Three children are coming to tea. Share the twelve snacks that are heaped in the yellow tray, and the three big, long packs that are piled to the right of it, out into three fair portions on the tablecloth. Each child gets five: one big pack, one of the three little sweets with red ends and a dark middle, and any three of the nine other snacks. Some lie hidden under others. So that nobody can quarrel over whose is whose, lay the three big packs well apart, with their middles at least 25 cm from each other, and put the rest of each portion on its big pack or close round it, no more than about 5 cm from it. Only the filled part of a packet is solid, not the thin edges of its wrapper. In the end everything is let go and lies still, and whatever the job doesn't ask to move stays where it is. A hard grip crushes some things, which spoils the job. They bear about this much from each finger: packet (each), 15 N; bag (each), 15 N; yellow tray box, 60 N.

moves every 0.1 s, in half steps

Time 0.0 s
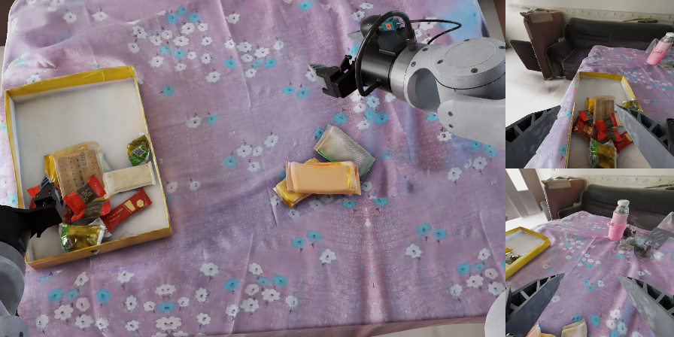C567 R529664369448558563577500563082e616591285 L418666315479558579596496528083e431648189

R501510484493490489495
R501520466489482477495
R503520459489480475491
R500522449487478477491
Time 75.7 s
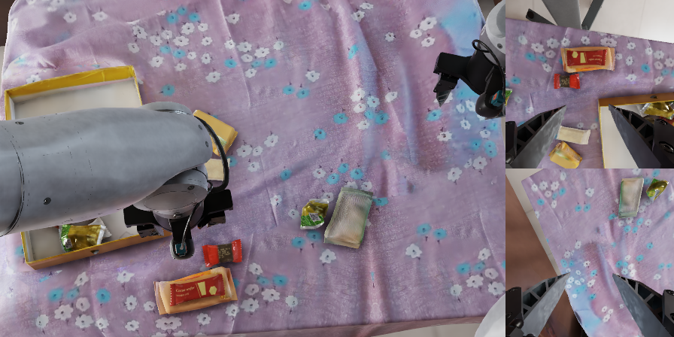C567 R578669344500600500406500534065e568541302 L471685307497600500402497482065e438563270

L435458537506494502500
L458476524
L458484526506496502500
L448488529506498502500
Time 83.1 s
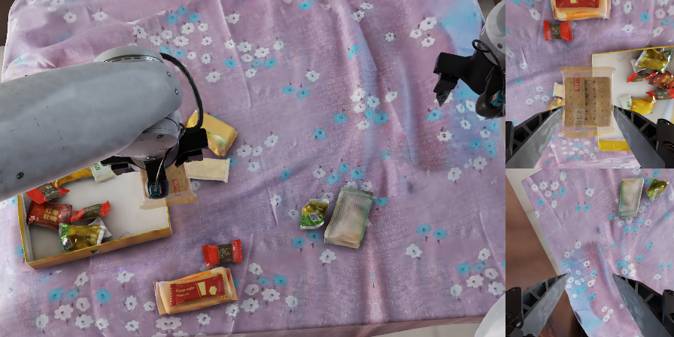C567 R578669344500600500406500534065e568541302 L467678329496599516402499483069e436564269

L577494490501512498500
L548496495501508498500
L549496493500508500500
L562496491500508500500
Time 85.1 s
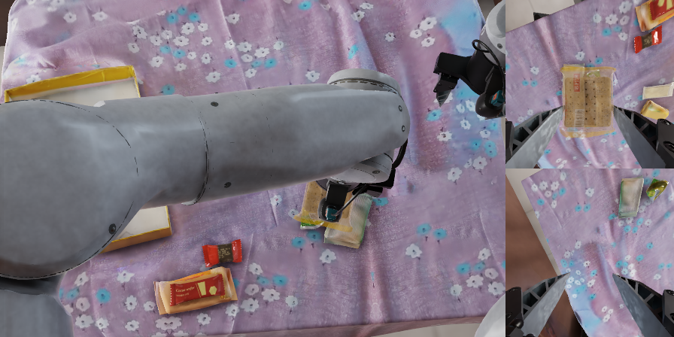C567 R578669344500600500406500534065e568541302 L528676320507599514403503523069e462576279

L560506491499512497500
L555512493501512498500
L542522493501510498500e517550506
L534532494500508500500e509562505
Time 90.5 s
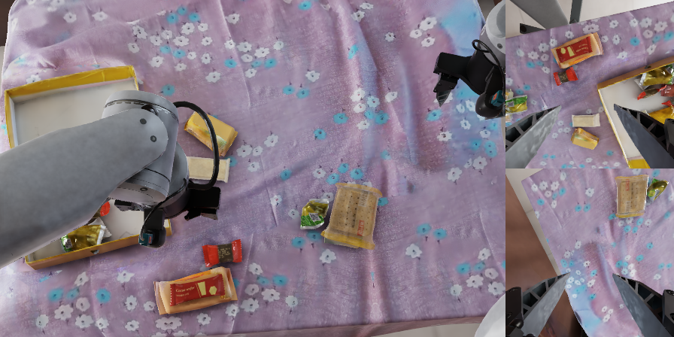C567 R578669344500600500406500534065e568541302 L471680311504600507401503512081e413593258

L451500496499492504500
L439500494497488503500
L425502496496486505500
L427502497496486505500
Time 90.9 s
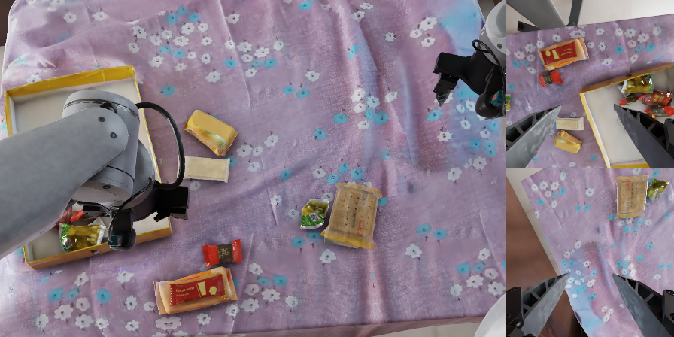C567 R578669344500600500406500534065e568541302 L459680310502600504400502503081e408592252

L434500497497486503500
L434500495498486506500
L438500496498488506500e487484481
L442502495497490503500e489484484
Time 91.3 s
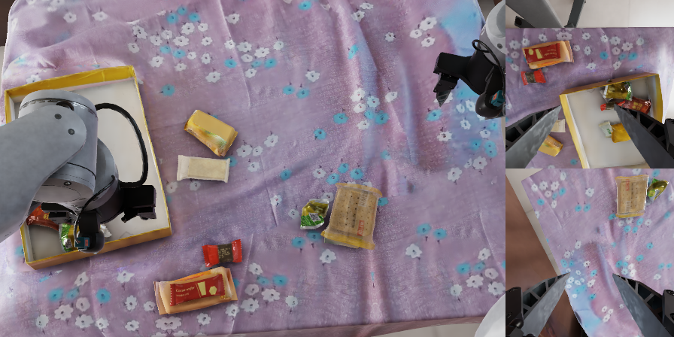C567 R578669344500600500406500534065e568541302 L448680309500600502400500494081e405590248

L444500498497490503500
L448500497499492504500
L466500499
L471500499499496504500
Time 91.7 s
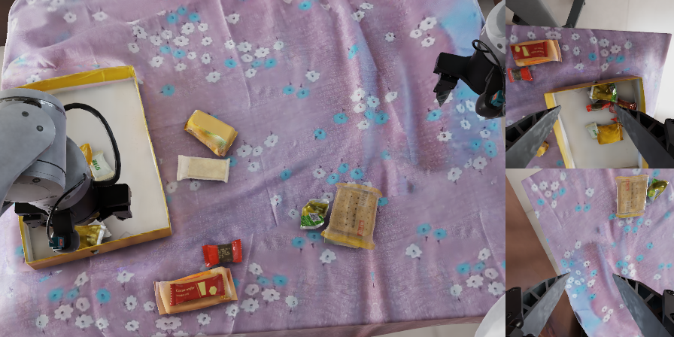C567 R578669344500600500406500534065e568541302 L440680308499600501401499490081e403589245

L471500499
L469500498499496502500
L477502499
L481502500e500486500
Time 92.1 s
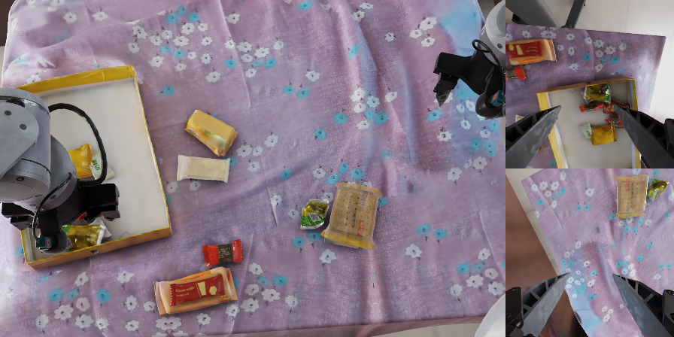C567 R578669344500600500406500534065e568541302 L436680307499600500401499488081e402588243

L481502500e502484501
L476498502
L478498501
L479500499
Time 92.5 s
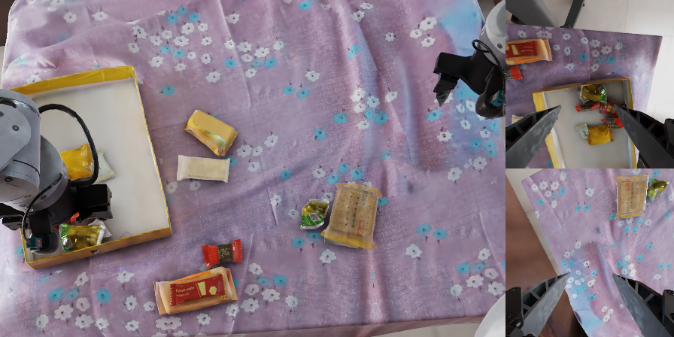C567 R578669344500600500406500534065e568541302 L434680307499600500401499488081e402586243

L484502499
L489502501
L494502500e503492505
L494500500e503492505
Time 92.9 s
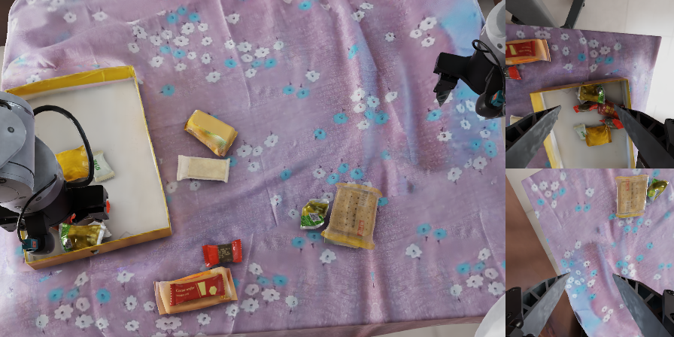C567 R578669344500600500406500534065e568541302 L433680307499600500401499487081e402586242

L493498502
L496500501
hold
hold
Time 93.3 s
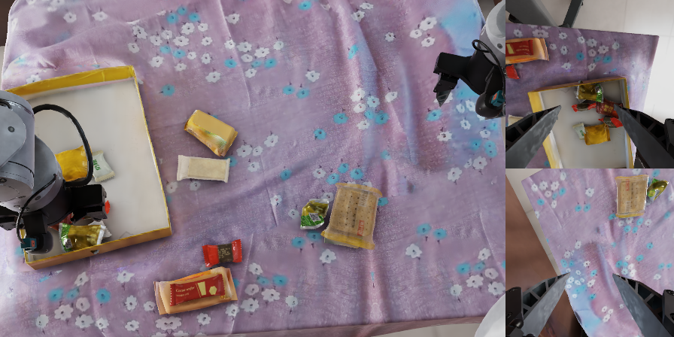C567 R578669344500600500406500534065e568541302 L432680307498600500401498488081e402585242

hold
L492514497500500494500
L487526494500500487500
L485536493499498489500
L491538495
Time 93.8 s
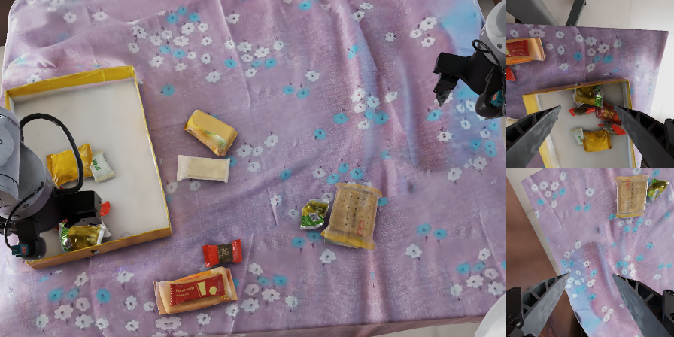C567 R578669344500600500406500534065e568541302 L430684307504600500401504488081e401588240

L497538497e504506508
L500534500e506500513
L497520501
L499516502
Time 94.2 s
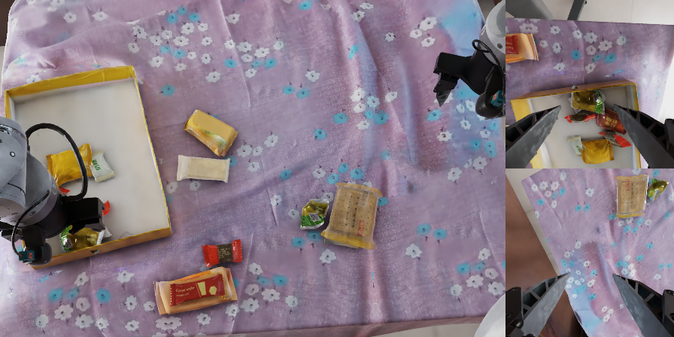C567 R578669344500600500406500534065e568541302 L430691306505600500401505488081e401590242

L502520501
L503522499
L500514500e505490510
L500512500e506486513
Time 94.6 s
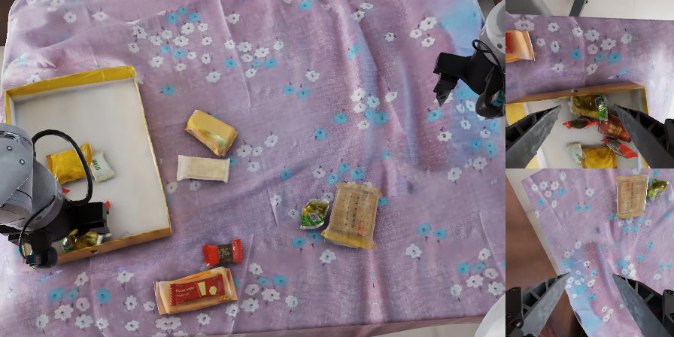C567 R578669344500600500406500534065e568541302 L431695306505600500401505488081e402591243

L497510503
L499512504
L499516502
L500512500
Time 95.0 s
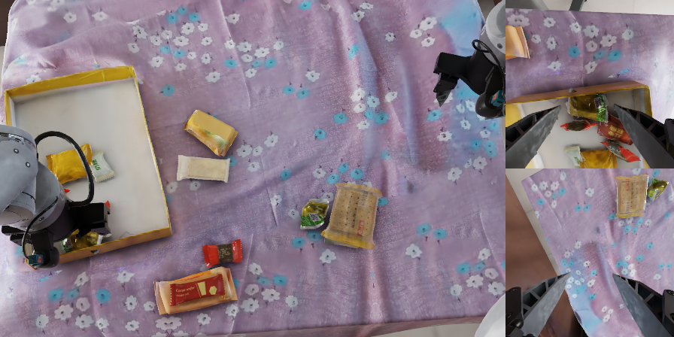C567 R578669344500600500406500534065e568541302 L430697306505600500401505488081e403590244

L500506500e504490508
Le503488505
L497496503
hold
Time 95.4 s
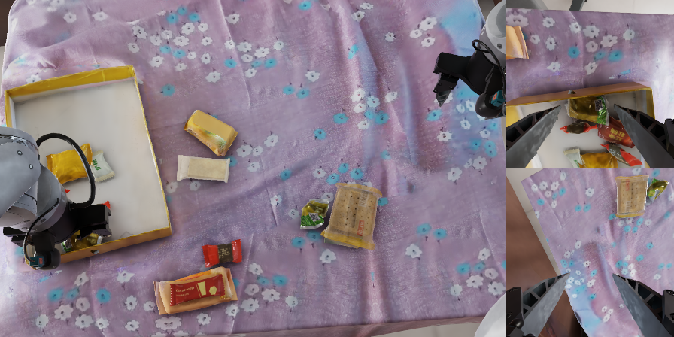C567 R578669344500600500406500534065e568541302 L430697306505600500401505488081e403590245

hold
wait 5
L500502500500500500495
L501502498500500500495
L501502498500500500491
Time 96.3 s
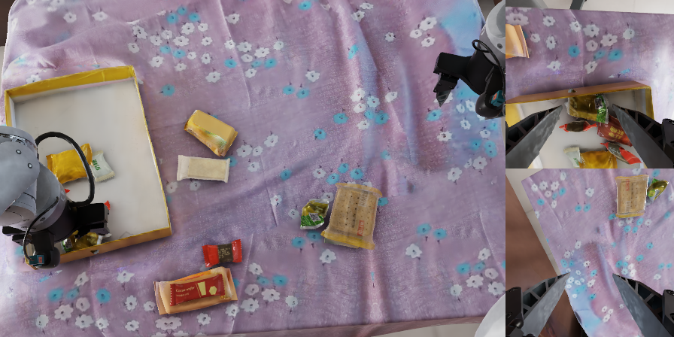C567 R578669344500600500406500534065e568541302 L430697307505600500401505488075e403589245

L501500498500500500491
L500500500500500500491
L498500499500500500491
L498500499500500500491
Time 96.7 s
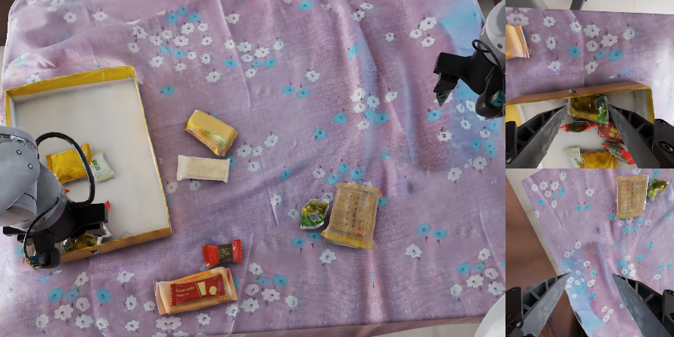C567 R578669344500600500406500534065e568541302 L430697306505600500401505488062e403589245

L498500499500500500491
L500500500500500500491
L500500500500500500491
L500500500500500500491
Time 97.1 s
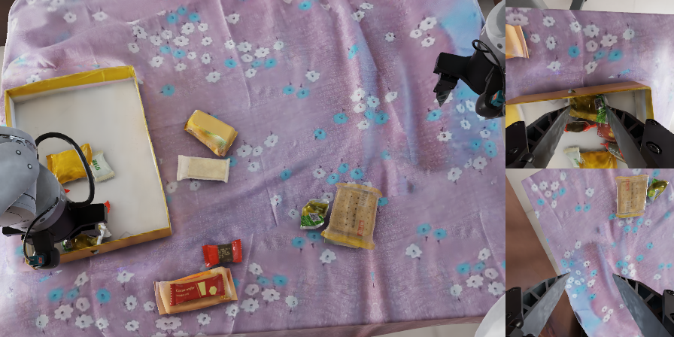C567 R578669344500600500406500534065e568541302 L430697306505600500401505488050e403589245

L500500500500500500491
L500500500500500500491
L500500500500500500491
L500500500500500500491
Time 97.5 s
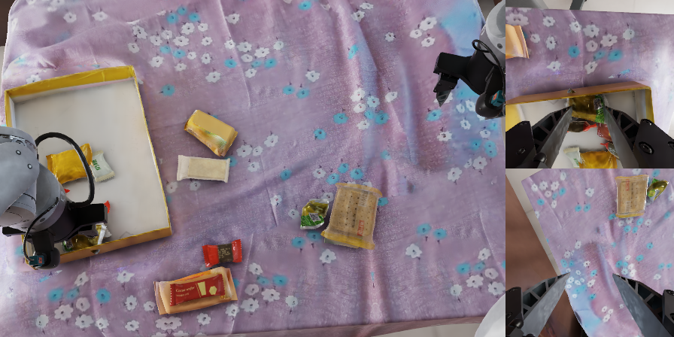C567 R578669344500600500406500534065e568541302 L430697306505600500401505488043e403589245

L500500500500500500495
L500500500500500500495
L498480506500500500495
L497460509500500500506
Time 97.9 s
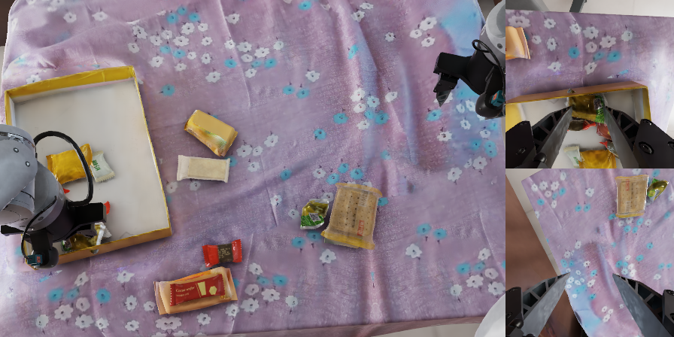C567 R578669344500600500406500534065e568541302 L430696306505600500401505488043e403589245

L507426511
L518406508
L542430506504504501500
L561464500504506501500
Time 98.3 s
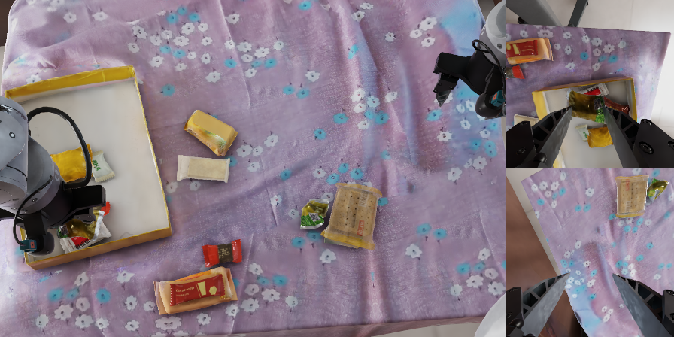C567 R578669344500600500406500534065e568541302 L435681307504600501401504488044e403580244

L577484490e521472526
L548490495e516476520
L544494494499506502500
L559498493
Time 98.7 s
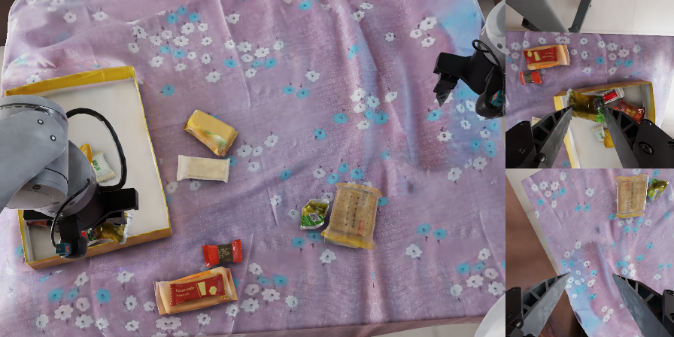C567 R578669344500600500406500534065e568541302 L445680306504600501401504490044e406577248

L577498490500506500500
L551498494
L551500494501506498500
L564500492500506500500
